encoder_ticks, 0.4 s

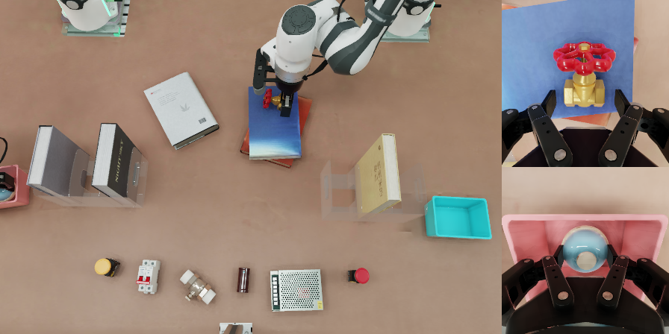R joints -11 35 -3 -106 2 140 -25, 619 -679 35, 0 0 -100, 17 -99 0, 62. L joints -29 17 -18 -132 11 148 38, 347 130 73, 0 0 -100, -100 9 0, 78. Camera 868 37 1045, -31 -1 -95, -2 100 0
1919,2444,2014,840,2067,3643,1764,62,1717,2244,1839,550,2177,3727,2476,78

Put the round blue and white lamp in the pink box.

1917,2443,2018,834,2067,3650,1763,28,1716,2247,1840,554,2178,3726,2472,74
